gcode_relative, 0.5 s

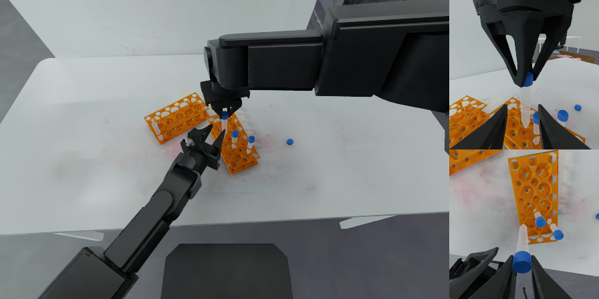R 561 20 213, 0 0 -100, 26 -97 0, 20. L 528 40 181, 89 -46 0, -46 -89 -1, 36. Base. Camera 221 24 623, 49 -1 -87, 0 -100 1

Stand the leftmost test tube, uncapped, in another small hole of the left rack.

T1 G91 G1 X1.2 Y-0.2 Z2.6 A0.2 B-0.1 C-0.1 S0.0
T2 G91 G1 X9.8 Y-7.4 Z-0.9 A0.2 B0.6 C-0.1 S37.3
